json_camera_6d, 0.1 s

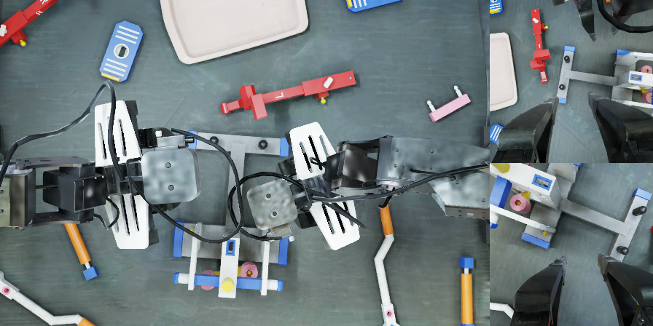R 56 45 736, -44 20 87, -32 -95 5, 31. L -74 0 639, 58 -12 81, 14 99 4, 30. Camera 871, 2 -3 -100
{"right": {"position": [0.056, 0.045, 0.736], "rotation": [-0.837, 0.260, -0.482, -0.322, -0.945, 0.050], "gripper": 0.031}, "left": {"position": [-0.074, 0.000, 0.639], "rotation": [0.804, -0.090, -0.588, 0.142, 0.989, 0.043], "gripper": 0.030}}

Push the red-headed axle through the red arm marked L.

{"right": {"position": [0.064, 0.079, 0.739], "rotation": [-0.821, 0.234, -0.522, -0.319, -0.944, 0.079], "gripper": 0.032}, "left": {"position": [-0.048, -0.015, 0.641], "rotation": [0.840, -0.124, -0.529, 0.169, 0.985, 0.038], "gripper": 0.030}}
